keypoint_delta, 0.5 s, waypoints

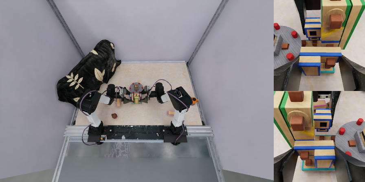R 7 896 426, -99 13 -3, -3 0 100, 63. L -67 896 425, 99 13 2, 2 1 -100, 63. Camera 979, -2 88 48, 100 2 0

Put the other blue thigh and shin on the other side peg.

R500500500498500541501500459 L499504497499502544499504463
